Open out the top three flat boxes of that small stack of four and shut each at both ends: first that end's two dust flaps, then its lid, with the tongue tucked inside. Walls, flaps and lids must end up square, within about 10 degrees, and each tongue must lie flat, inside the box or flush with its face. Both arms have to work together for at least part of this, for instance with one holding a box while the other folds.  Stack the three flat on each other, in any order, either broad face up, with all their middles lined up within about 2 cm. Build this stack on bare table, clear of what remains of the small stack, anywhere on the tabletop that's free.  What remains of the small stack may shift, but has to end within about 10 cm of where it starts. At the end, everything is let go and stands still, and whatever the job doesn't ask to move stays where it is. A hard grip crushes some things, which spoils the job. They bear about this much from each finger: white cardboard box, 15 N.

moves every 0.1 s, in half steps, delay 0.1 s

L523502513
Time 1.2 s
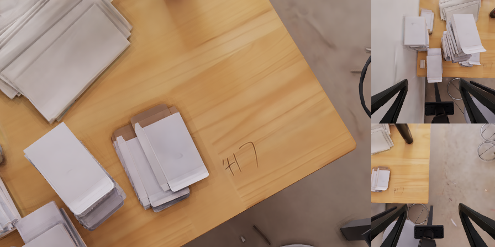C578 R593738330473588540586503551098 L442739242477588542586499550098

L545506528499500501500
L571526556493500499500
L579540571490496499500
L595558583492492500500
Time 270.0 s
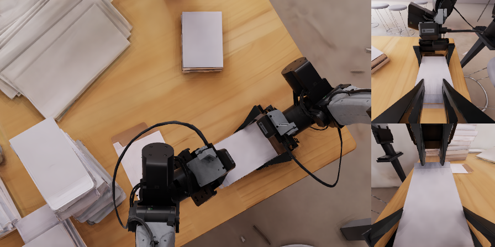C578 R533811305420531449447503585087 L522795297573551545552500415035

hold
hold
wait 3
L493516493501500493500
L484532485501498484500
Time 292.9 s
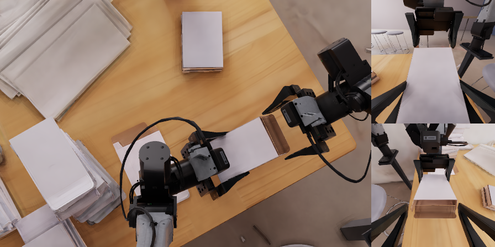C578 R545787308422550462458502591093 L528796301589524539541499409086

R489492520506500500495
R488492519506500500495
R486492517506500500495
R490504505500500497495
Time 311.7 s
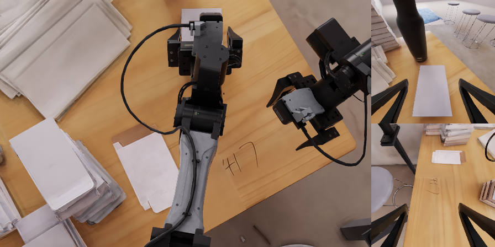C578 R548783312443572461447504585098 L511781362499548588600500501097

L503420426507500498500
L500468424500500500500
L495510429493498502500
L493526455493498502500
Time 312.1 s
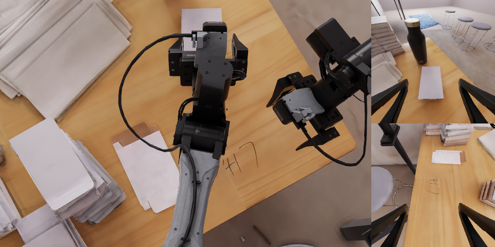C578 R548783312443572461447504585098 L513772352501547588600499499097

L491522475493496502500
L493506488
L493494490
L494494492
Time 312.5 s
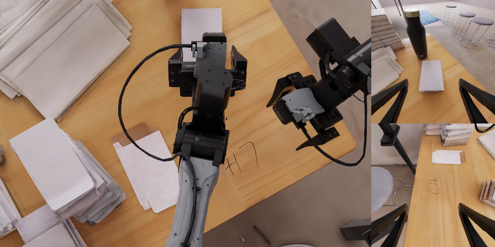C578 R548783312443572461447504585098 L512776349500549587600500500097

L494494492
L494494492
L496494493
L498496496
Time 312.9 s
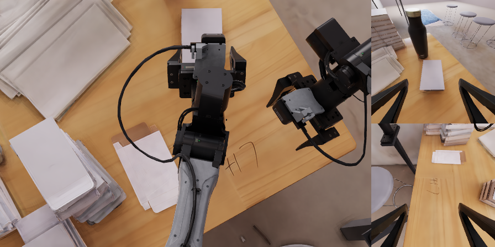C578 R548783312443572460447504585098 L512775349499549587600500501097

hold
hold
hold
hold
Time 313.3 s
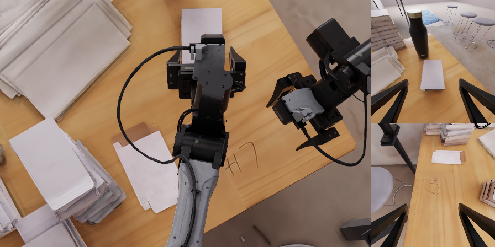C578 R548783312443572460447504585098 L512775348499549587600500501097

hold
hold
hold
hold
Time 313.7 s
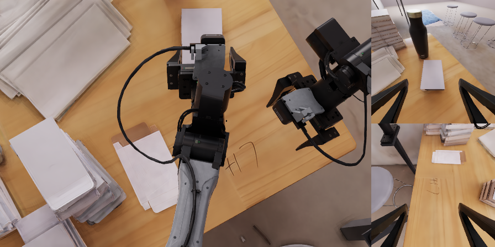C578 R548783312443572460447504585098 L512775348499549587600500501097

hold
hold
hold
hold
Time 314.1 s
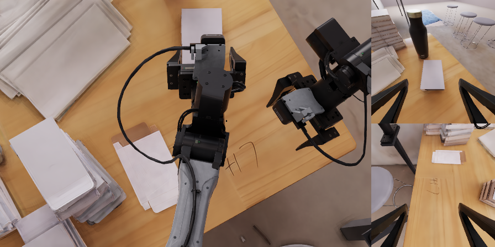C578 R548783312443572460447504585098 L512775348499549587600500501097

hold
hold
hold
hold
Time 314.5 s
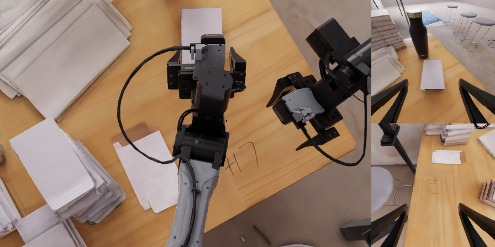C578 R548783312443572460447504585098 L512775348499549587600500501097

done
